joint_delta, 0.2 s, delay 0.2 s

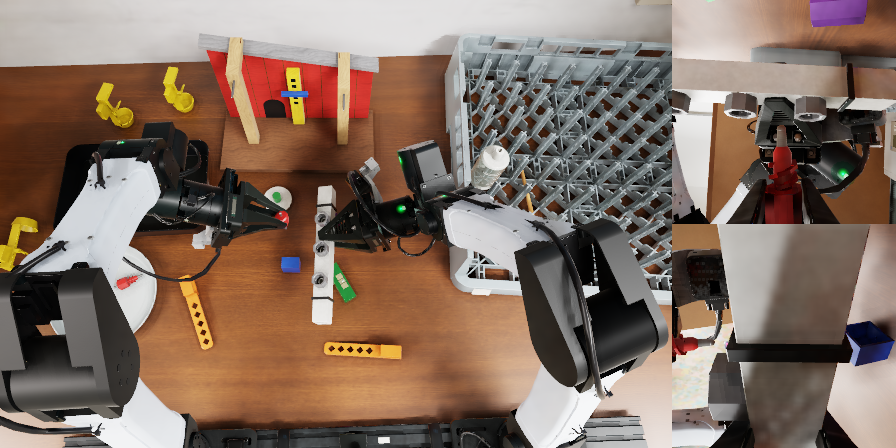R joints 19 113 61 -7 -69 36, 317 30 105, -14 94 -30, -2 -30 -95, 24. L joints 1 108 78 -67 63 -86, 327 104 165, -5 -90 -43, 100 -3 -6, 17. Camera 70 27 792, 36 -1 -93, -4 -100 0

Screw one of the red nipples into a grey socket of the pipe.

R500500500500500500487 L465520505573605462486
